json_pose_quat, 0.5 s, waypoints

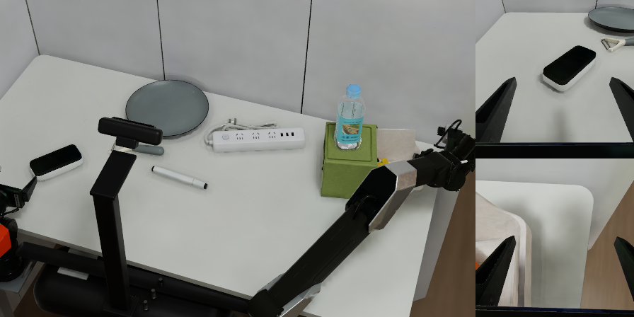R 535 -589 51, 79 23 -56, 16 -97 -16, 94. L 117 336 95, 99 4 -11, 4 -100 0, 94. Camera -853 -555 1437, 65 23 -73, 33 -94 0
{"right": {"position": [0.535, -0.589, 0.051], "rotation": [0.109, -0.884, -0.037, -0.454], "gripper": 0.094}, "left": {"position": [0.117, 0.336, 0.095], "rotation": [0.015, -0.745, -0.014, -0.667], "gripper": 0.094}}

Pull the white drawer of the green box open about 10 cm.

{"right": {"position": [0.537, -0.602, 0.050], "rotation": [0.113, -0.883, -0.040, -0.455]}}
